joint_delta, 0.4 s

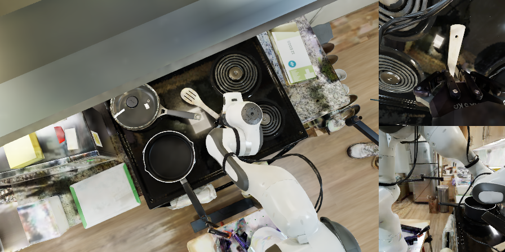R joints 7 11 -11 -129 20 150 -46, 587 -24 96, 19 11 -97, -47 88 1, 23. Camera 452 177 1271, 13 -6 -99, -41 -91 0

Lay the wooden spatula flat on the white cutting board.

R502497501494499504507477
